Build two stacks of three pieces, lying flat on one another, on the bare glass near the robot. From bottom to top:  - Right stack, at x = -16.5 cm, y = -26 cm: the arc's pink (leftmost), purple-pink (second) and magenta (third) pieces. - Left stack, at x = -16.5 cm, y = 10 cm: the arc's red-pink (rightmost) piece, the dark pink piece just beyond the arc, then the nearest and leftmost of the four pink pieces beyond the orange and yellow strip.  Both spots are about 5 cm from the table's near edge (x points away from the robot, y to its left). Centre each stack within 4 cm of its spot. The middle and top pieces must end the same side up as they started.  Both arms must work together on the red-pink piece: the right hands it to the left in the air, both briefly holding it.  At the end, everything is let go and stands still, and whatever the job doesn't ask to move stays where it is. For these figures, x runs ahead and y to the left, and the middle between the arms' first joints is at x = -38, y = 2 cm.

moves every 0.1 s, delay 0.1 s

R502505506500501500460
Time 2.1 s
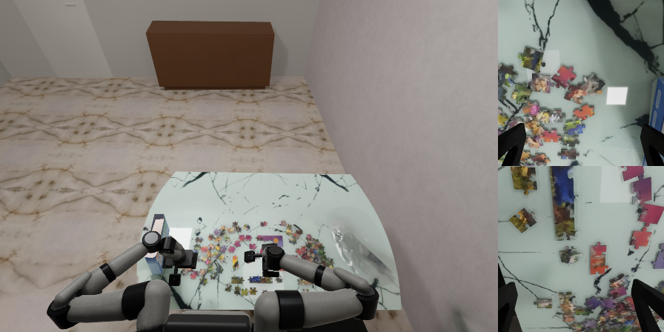C548 R529774355502600501502499600089e581686301 L435775355498600499400498501089e375704299

R505511511500501500460 L501501497
R508523526500503500473 L501501497
R510534534499503501494
R511545542498504501500e488533527
R511551545498504501500
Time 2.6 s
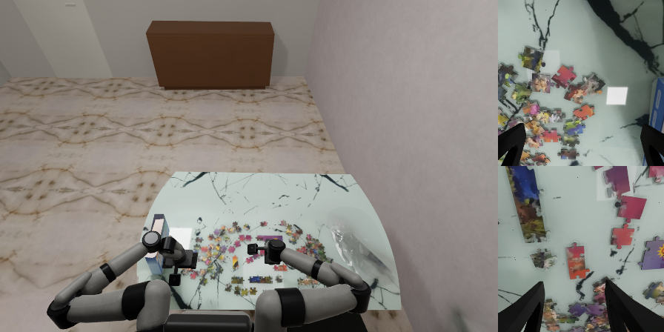C548 R534785370502600501508498600047e578695307 L435775355498600499400498501089e375704299

R507550539499503502500
R503547530500502502500
R501537513
R500527505
R498512502
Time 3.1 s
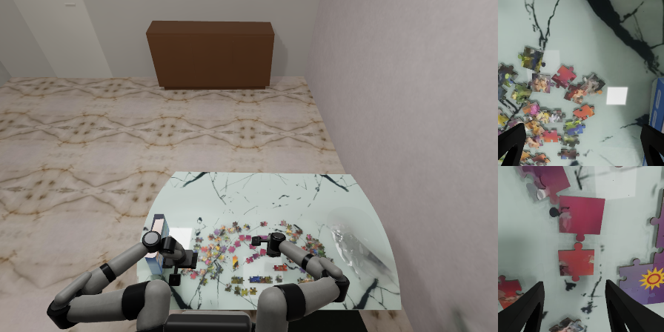C548 R537804383500600500512500599047e572708316 L435775355498600499400498501089e375704299

R500504503
R502502501
R502502501
R502502501
R502502501
R502502500
R501502500
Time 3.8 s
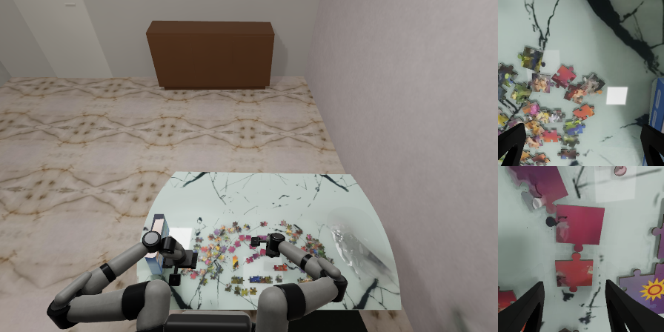C548 R537805384500600501512499599047e571710317 L435775355498600499400498501089e375704299

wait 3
R500503499
R500505499
R500506499
R500505500
R500504501
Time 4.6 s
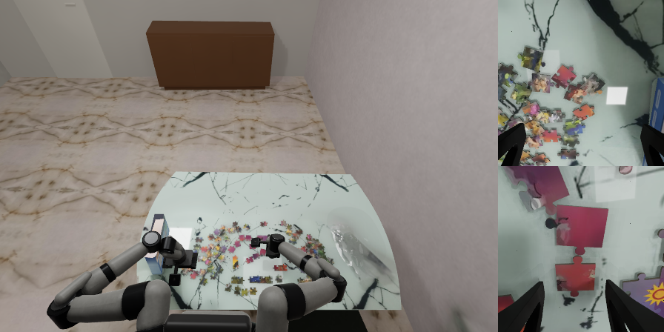C548 R537807384500600500512500599047e571711317 L435775355498600499400498501089e375704299

R499505501
R500504500
R499503499
R500503500
R500503500
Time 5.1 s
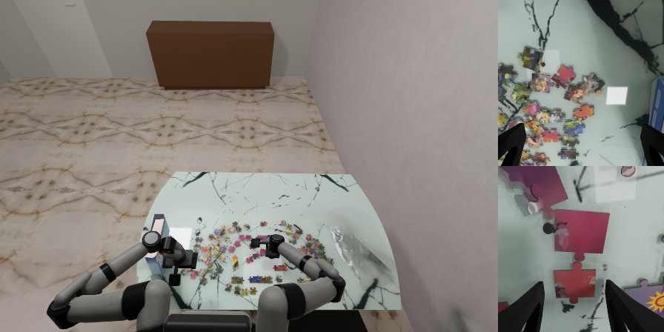C548 R537809384500600501512499599047e571712317 L435775355498600499400498501089e375704299

R500504500
R500503500
R500500500
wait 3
R500502500
R500503500
R500503500
R500503500
R500503500
R500503500
R500503500
R500503500
R500502500
R500503500
R500503500500500500495
R500503500500500500495
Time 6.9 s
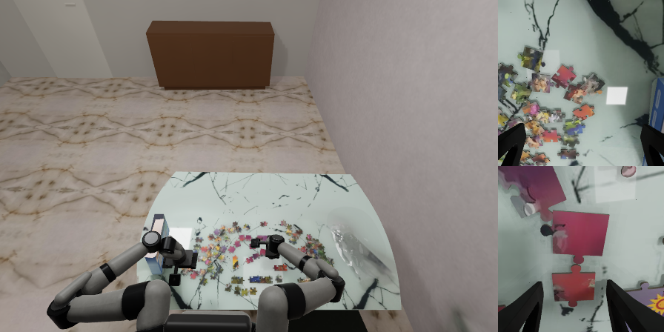C548 R537810384500600500512500599048e570713317 L435775355498600499400498501089e375704299

R500503500500500500492
R500502500501500500492
R500502501501500500492
R500502500501500500492
R500501500501500500492
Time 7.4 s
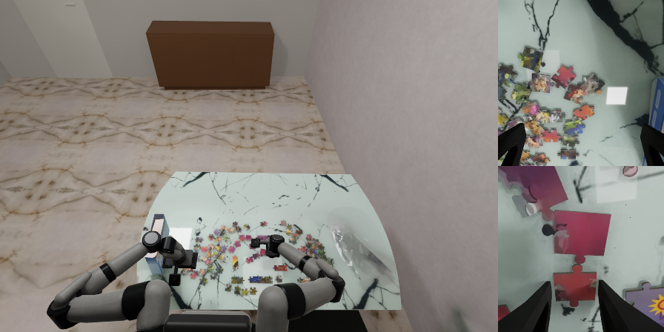C548 R537810384500600500512500599035e570713317 L435775355498600499400498501089e375704299

R500501499500500500492
R500501500500500500492
R500501500501500500492
R500501500501500500492
R500501500501500500495
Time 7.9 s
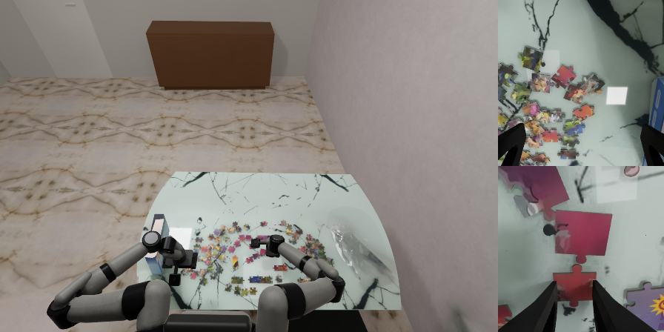C548 R537810383500600500512500599027e571713317 L435775355498600499400498501089e375704299

R501501500501500499495
R501501500501500499506
hold
hold
R499501498
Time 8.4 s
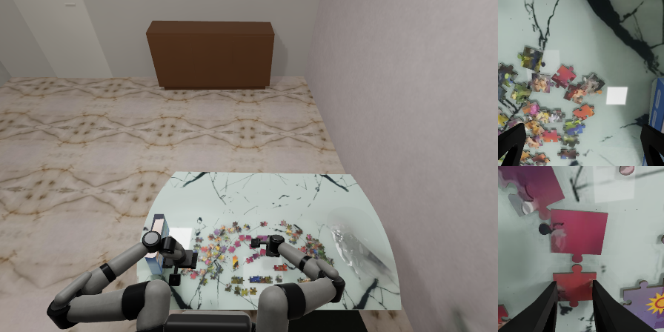C548 R537809384500600501512499599027e571713317 L435775355498600499400498501089e375704299

hold
R499494499500500501500 L504499501500500497467
R498487498500500502500 L507498502500500493467
R489470495500499510500 L515496503499499485481
R487458492500499517500 L521494504498499478500
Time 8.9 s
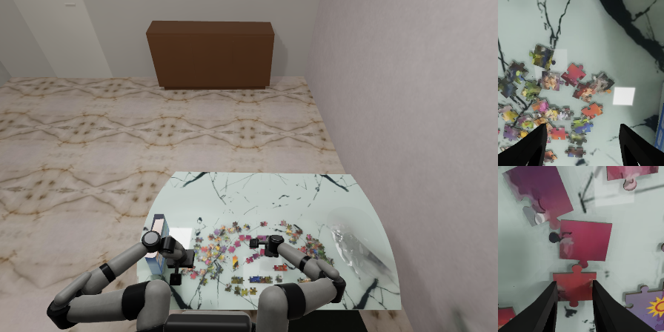C548 R533806382493600500511501599027e573710314 L439773356509600500400509500054e375704299

R482451493502499525500 L528493504497499473500
R478454490503499529500 L533492503497499469500
R475462484502499531500 L536491503497499467500e503520500
R474470481501499531500 L536492503497500467500e505528500
R473472482501499531500 L536492505498500468500
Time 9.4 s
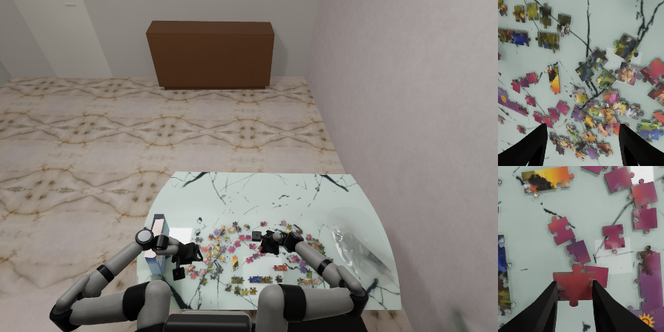C548 R520785378449586504508501600027e581702305 L452769359554584498416554497055e375710298

R472471484502499532500 L538491504498499468500
R472472484501499532500 L539489506498499467500
R472474484501498532500 L539489505498499467500
R473475485501498532500 L542489506498499467500
R474477485501498532500 L543488505498499466500
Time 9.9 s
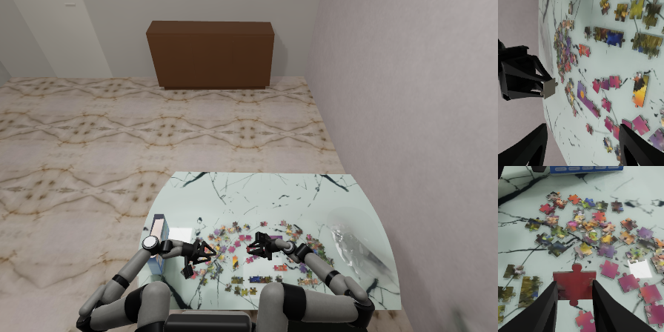C548 R504768370408539504505500600027e584706298 L472764363593538498462592493055e386735298

R475481485501498528500 L543488505499499469500
R475482487501498526500 L541488504499499473500
R484487492501498518500 L531490503499500483500
R490493495500498511500 L522494500500500491500
R496496498500499505500 L510497499501501496500
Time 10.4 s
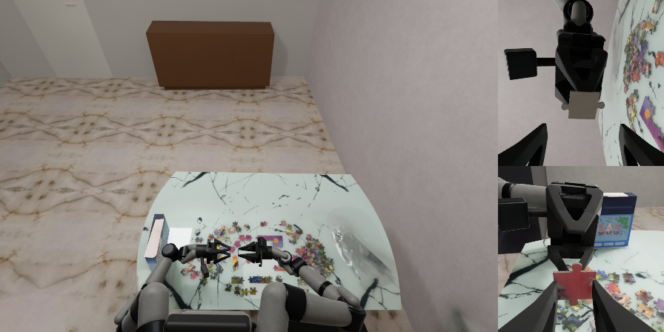C548 R494761365400502502502500600027e582717297 L488760366600503500497600491055e403754297

R500496500 L505498498
R501498500 L501499498
R501498500 L501499498
R501498500 L501498498
R501498500 L501498498
R501498500 L501498498
L501499498
L501498499
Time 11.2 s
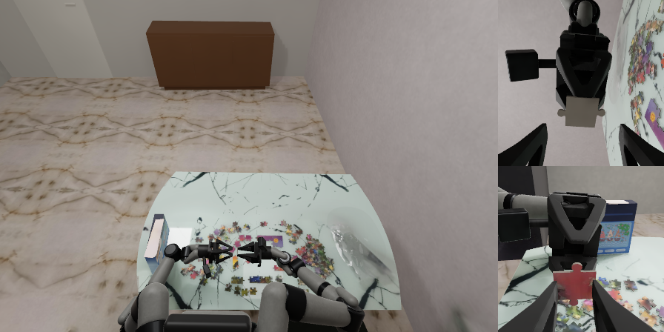C548 R494760365400500502502500600027e582718297 L489760366600501500499600492055e405755298

L500499499
hold
hold
L501499499
L501499499
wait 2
L502499499
L504499499
L507499500
L511499501
